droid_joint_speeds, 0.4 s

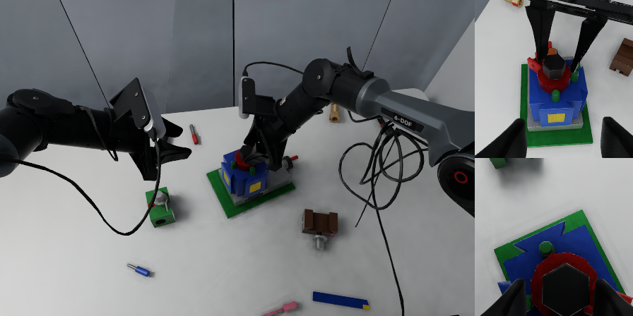R joints 24 120 -92 32 56 -74, 392 -32 152, 6 52 -86, 99 -13 -2, 41. L joints -5 98 -70 -60 61 100, 360 102 250, 18 -77 -61, -97 -24 2, 48. Camera 10 48 710, 55 -8 -83, -14 -99 0

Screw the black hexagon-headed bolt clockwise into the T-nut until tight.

[0.01, 0.03, -0.01, 0.01, -0.02, 0.00, 0.66, 0.00, 0.00, 0.00, 0.00, 0.00, 0.00, 0.53]
